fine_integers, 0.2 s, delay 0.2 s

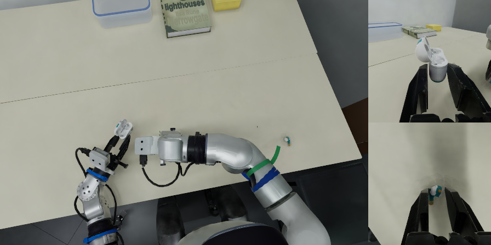R 274 75 35, 10 9 -99, 97 -21 7, 18. L 330 187 84, 76 -64 -5, -64 -76 2, 21. Camera 151 52 762, 26 -6 -96, -23 -97 1
27414,7530,3517,-24293,-19624,-2081,1827,33032,18705,8439,18625,-6614,17644,2097

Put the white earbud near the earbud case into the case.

26905,9812,8917,-21740,-16015,-10582,1238,31288,15265,8224,18489,-5941,18408,0
